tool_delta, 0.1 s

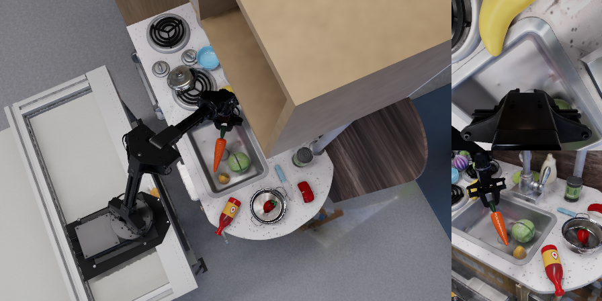R -5 963 303, -2 99 -13, 98 0 -20, 17. Camera 1060, 0 97 23, 100 0 0

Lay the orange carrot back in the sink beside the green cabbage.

R509493526500499495483
